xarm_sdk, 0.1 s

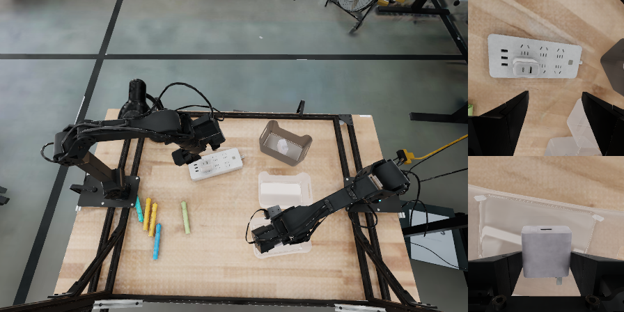R -156 -121 57, -1 6 -100, -31 95 6, 51. L 99 120 175, 17 -30 -94, 38 -86 34, 56. Camera -262 26 923, 43 0 -90, 2 -100 1
right.set_servo_cartesian([-155.8, -120.7, 56.6, 176.8, 0.5, -161.9])
right.set_gripper_position(543)
left.set_servo_cartesian([99.1, 120.0, 175.2, 160.2, -1.8, 24.3])
left.set_gripper_position(593)

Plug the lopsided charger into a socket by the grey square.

right.set_servo_cartesian([-155.9, -119.5, 66.6, 176.6, 0.5, -161.9])
right.set_gripper_position(103)
left.set_servo_cartesian([98.2, 117.9, 184.5, 157.4, -1.8, 25.7])
left.set_gripper_position(579)
